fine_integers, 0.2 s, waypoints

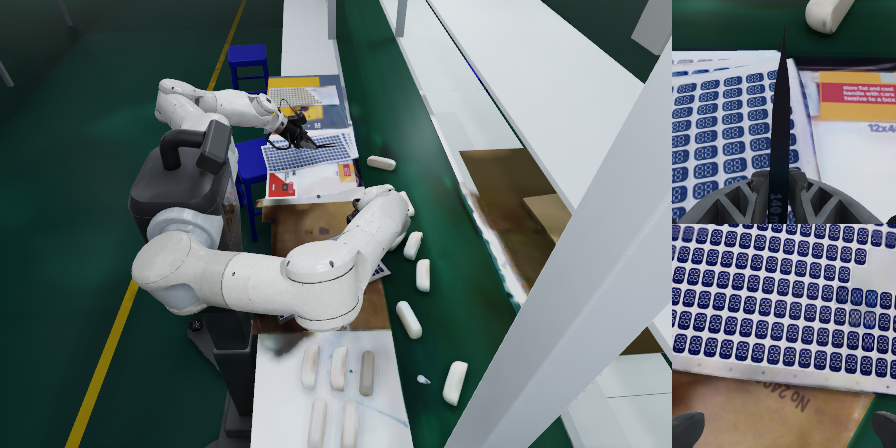R 356 12 141, -16 26 -95, 85 53 0, 82. L 256 653 68, 73 7 -68, 7 -100 -3, 8. Camera 245 -683 995, 5 70 -71, 100 -7 0
35618,1179,14068,-13826,-25008,-2213,8225,25554,65279,6816,-28289,-792,-12379,820

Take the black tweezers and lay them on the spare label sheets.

35642,1177,14084,-13807,-25024,-2192,8215,19212,69153,5198,-27849,-2633,-12388,0
